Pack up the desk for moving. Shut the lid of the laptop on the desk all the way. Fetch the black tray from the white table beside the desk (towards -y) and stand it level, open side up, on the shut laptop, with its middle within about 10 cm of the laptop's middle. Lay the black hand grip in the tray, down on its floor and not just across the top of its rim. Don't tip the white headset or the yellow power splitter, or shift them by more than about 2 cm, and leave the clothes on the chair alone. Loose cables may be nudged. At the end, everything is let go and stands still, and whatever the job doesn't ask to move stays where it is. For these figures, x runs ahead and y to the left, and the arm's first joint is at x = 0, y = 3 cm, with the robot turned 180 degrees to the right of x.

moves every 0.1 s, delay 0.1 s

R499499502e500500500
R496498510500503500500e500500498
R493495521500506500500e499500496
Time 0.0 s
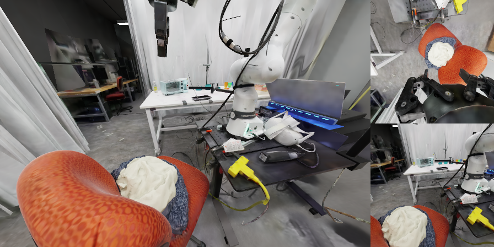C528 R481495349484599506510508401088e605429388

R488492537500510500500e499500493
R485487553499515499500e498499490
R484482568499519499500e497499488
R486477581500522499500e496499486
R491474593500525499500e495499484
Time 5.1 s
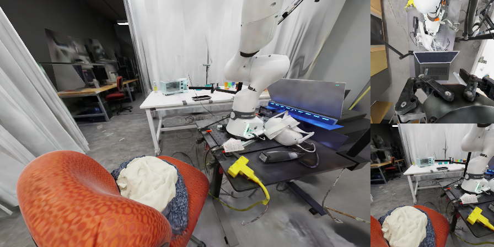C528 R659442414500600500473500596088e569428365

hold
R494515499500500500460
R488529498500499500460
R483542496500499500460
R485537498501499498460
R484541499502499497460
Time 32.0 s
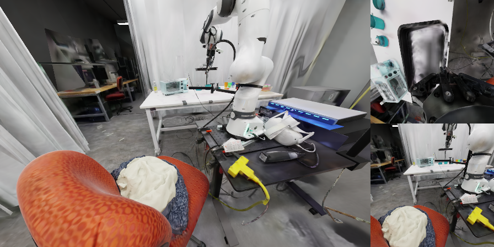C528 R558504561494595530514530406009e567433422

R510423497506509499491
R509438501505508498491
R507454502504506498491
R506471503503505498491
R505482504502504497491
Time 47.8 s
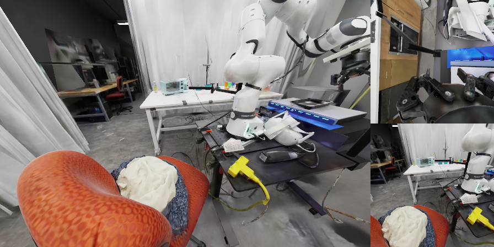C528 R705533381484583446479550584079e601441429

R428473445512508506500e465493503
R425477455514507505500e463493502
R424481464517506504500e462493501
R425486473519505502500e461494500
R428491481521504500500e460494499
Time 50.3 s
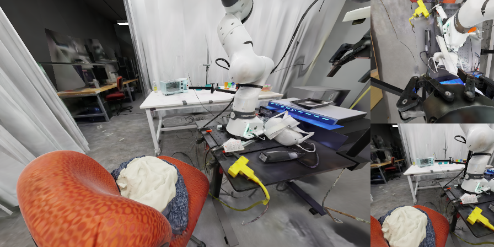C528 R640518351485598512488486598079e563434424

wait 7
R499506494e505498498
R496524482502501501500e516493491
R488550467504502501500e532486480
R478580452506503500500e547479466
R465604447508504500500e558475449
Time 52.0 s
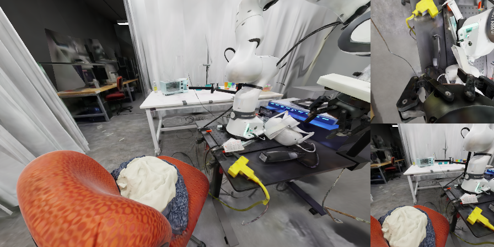C528 R618562334487596525494474596079e583426404

R488534501502500497500e509497467
R498517499
R503508497
R503505496
R503504496
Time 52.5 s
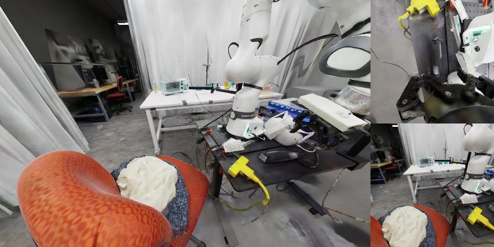C528 R612572335489595530494469595079e586425393

R502504496
R501504497
R500504499
R499503500
R500502500
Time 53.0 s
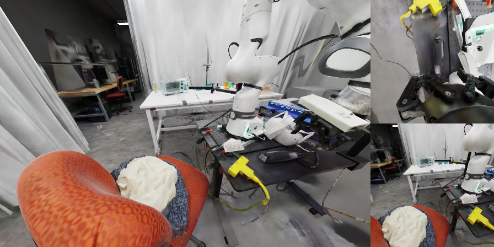C528 R613573334490595528493471595079e587425393

hold
hold
hold
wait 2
R495513502
R489527505
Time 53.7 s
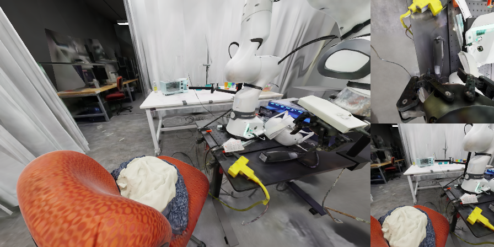C528 R613573334490595528493471595079e587425391

R487531506
R486537510
R488538510
R490537510
R494527508
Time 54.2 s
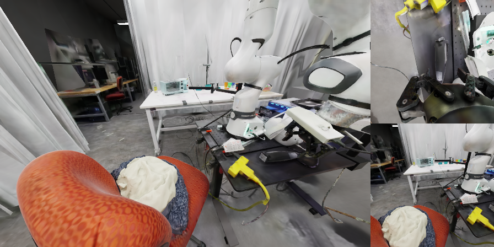C528 R609584336491596528493472596079e588425381

R496523507
R498520505
R497518505
R497517505
R496515505
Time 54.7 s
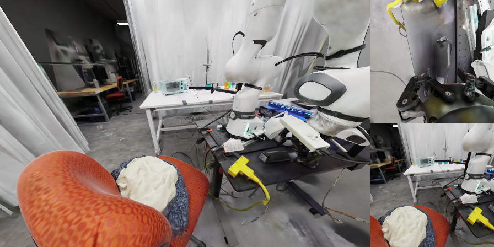C528 R608592338491595528492471595079e587427368

R496513504
R495512504e490507476
R495512504e489507476
R495511504
R497508504
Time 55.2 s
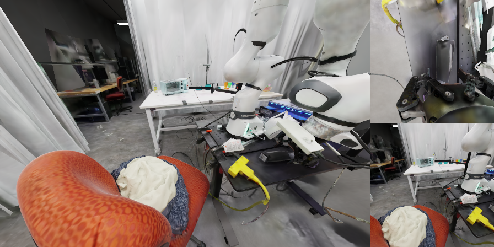C528 R608596339490595528492471595079e586429360

R499505503
R499503502
R498501501
R498501500
R498501500
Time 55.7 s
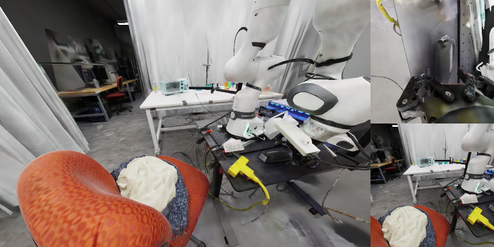C528 R608598340491595529493470595079e584430357

R498501500
hold
hold
hold
hold
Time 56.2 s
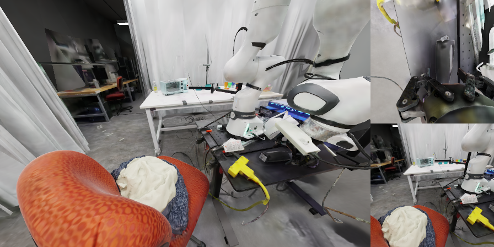C528 R607598340490595528493471595079e584430357

hold
hold
hold
hold
R500499500500500500460
R500499500500500500460
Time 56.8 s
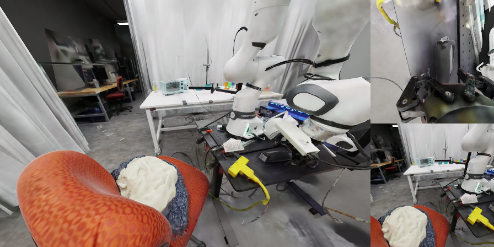C528 R607598340490595529493471595077e584430357

R500499500500500500460
R500499500500500500460
R500499500500500500460
R500499500500500500460
R500499500500500500460
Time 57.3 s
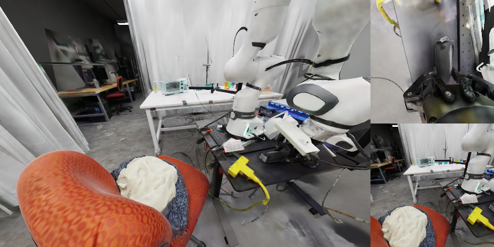C528 R607598340490595529493471595045e584430357

R500499500500500500460
R500499500500500500460
hold
hold
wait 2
R501477496
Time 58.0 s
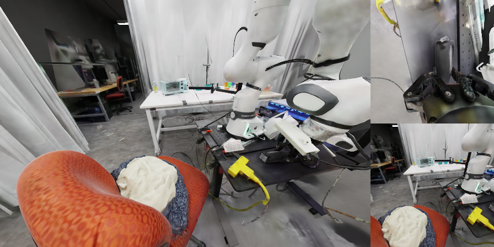C528 R607598340490595529494471595045e585430359

R502455491
R502435489e530482622
R502422487497497504490
R511418489496496505490
R522420495496496504490
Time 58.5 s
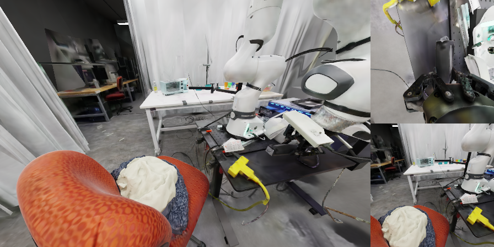C528 R611584339493594532495468594045e590426380

R529423501497497503490
R532425504498499501490
R531426508
R530426511
R529426515
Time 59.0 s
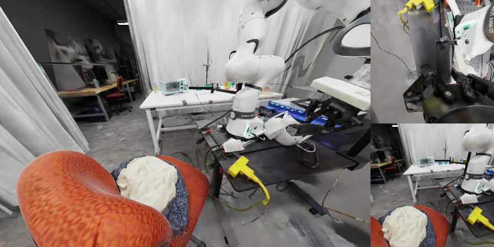C528 R622558339490595529491470595045e591430414

R529426519
R528426524
R527427527
R526428530
R525429532500503502490
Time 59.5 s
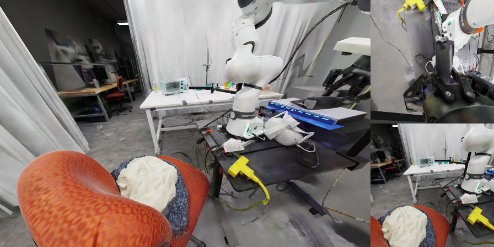C528 R633533347490595528491471595045e586437429

R516448524500503502490
R508466514500503501490
R501482506501503501490
R498490503502504501490
R498492502503504501490
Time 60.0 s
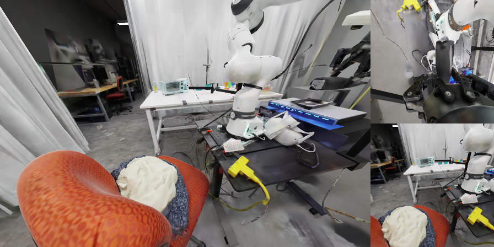C528 R639520353490596526490473596045e583441436

R498492502503504502490
R499493501502503501490
R500494500
R500496499
R500498499
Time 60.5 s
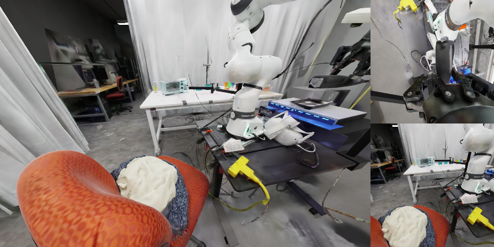C528 R638518354491595528493471595045e583440435

hold
hold
R498500499
R498500500
hold
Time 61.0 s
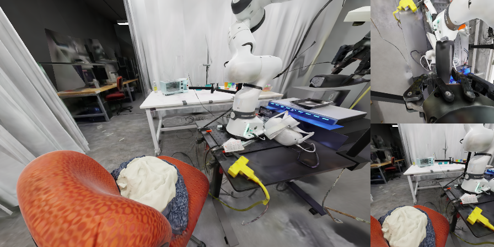C528 R639518353490595529493470595045e583440434

hold
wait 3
R502500499e502501501
R509498499498499501490e506502501
R520497499495498502490e511503502
R535496500493496503490e519504503
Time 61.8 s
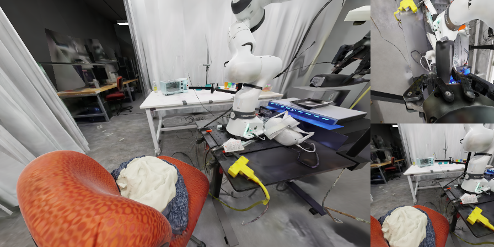C528 R639518354489595528493471595045e583440434

R551497502491495503490e527506503
R566501505490494502490e535508503
R579506511490492501490e540509502
R589513519490490501490e543510501
R595520530492489501490e544511499
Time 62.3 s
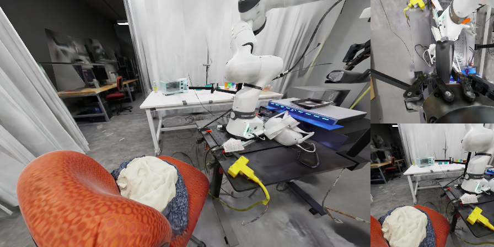C528 R658516358482597515485482597045e591442436

R599529542495488500490e545512497
R599536554498487499490e545513495
R595543566501486499490e543513493
R589547577504486498490e541513492
R580549587507486498490e538512490
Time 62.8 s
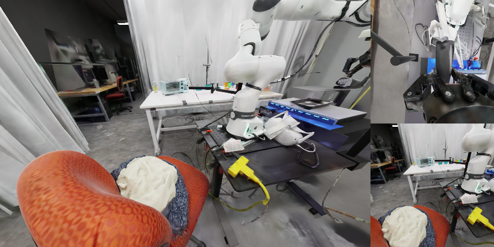C528 R688526376477597504470489595045e603447437

R570547593510487498490e535511489
R559543595512489498490e532509488
R549538593514491498490e529508487
R539531586515493498490e525506487
R530524574514494498490e521504487
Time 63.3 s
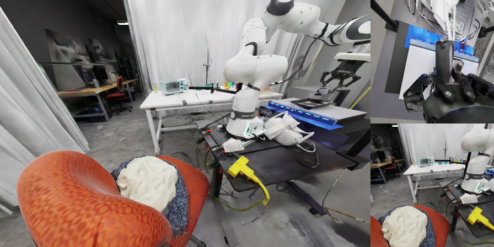C528 R713543417476597508451481585045e614453437

R523518558513497498490e517502488
R516514538510499499490e514500489
R511511519508501499490e510499490
R507510507506502499490
R505510501505503499490
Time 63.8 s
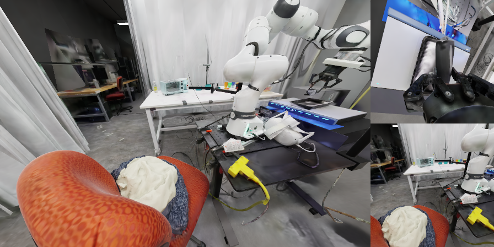C528 R719547435476596514445474579045e618455436

R504511500505503500490
R504512501505503500490
R503513501504503500490
R503511500503502500490
R501508499
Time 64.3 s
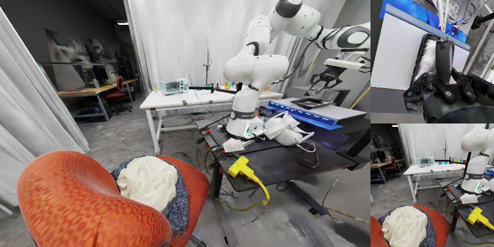C528 R720548436476596517446472579045e619454434

R499504500
R498502500
R498500500
R498500500
R498500500
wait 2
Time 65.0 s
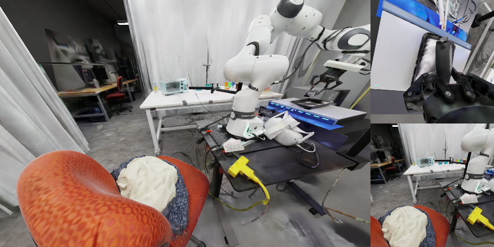C528 R720549436476595519447471579045e620455434

hold
hold
hold
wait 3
R501514498
R501525497
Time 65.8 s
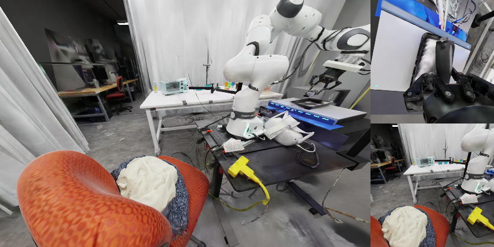C528 R720549436476595519447471579045e620454434

R501533497
R502529497
R504528497
R506526497
R506524497
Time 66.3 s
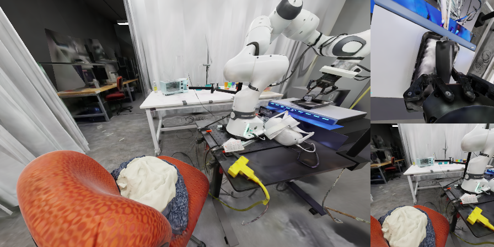C528 R719557436477595520446471579045e620456435

R506523497
R506521497
R506519497
R506518497
R506517497
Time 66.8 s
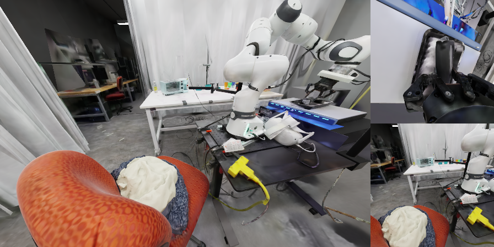C528 R719562436477595519446471579045e622458436

R506517497
R505514497
R505512497
R505510497
R505508497
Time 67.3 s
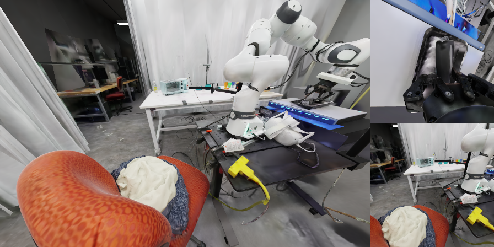C528 R719565436477595519446471579045e622460437

R505508497
R505507497
R505505499
R505502500
R503502500
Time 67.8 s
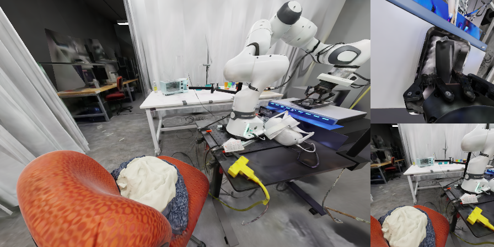C528 R719566435477595520447471579045e623460437

R502502500
R500503500
R499503500
R499503500
R499503500
R499502500500500500515
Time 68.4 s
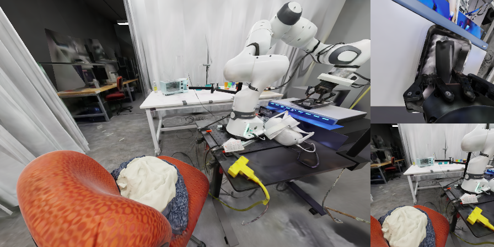C528 R720566435477595519446471579045e624461437

R499502500500500500515
R499503500500500500515
R499501500500500500509
hold
R500496501
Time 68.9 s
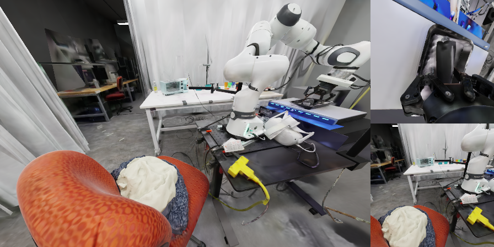C528 R720568435476595518446471579060e624462437

R500495501
R500495500
R499496500
R499496500
R499496500
R503478497
R507460493
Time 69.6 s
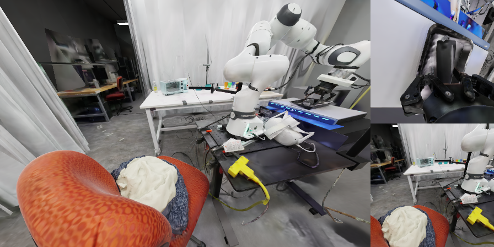C528 R721567435477596519446472579060e624461437

R507443492
R502433493
R498430495499500503500
R495431497498501504500
R493453498498501504500
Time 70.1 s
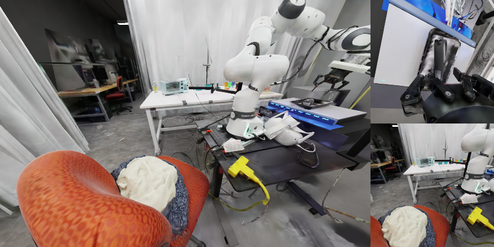C528 R725550433480596521445471578060e623456433

R492474499497501504500
R492492499496501504500
R492501498495501504500
R492503498495501504500
R492503498495501504500
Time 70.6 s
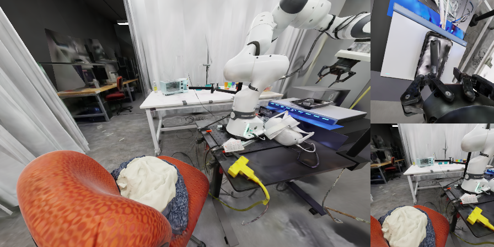C528 R725537433480595522445470578060e621452430

R494503499496501503500
R497502500497500502500
hold
hold
R502501499
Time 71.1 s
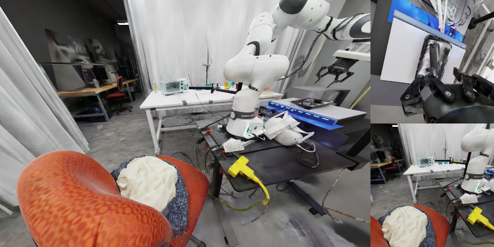C528 R723537433477595519446471579060e621452430

R501500499
R501500499
hold
hold
hold
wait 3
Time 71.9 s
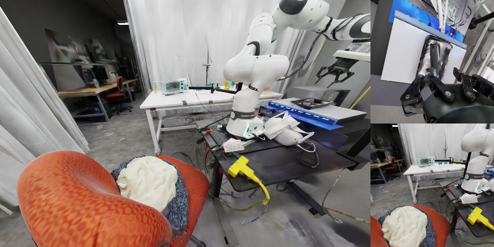C528 R723538432477595518446472579060e621453430

hold
hold
hold
hold
hold
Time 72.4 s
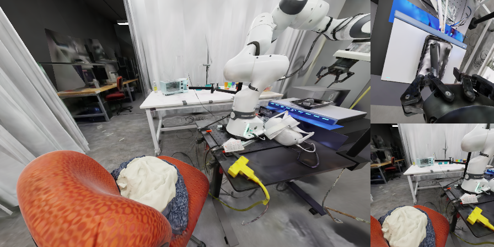C528 R723538432477595518446472579060e621453430

hold
hold
hold
hold
hold
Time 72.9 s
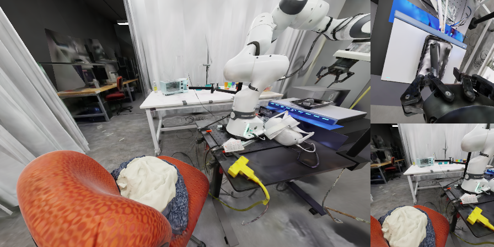C528 R723538432477595518446472579060e621453430

done
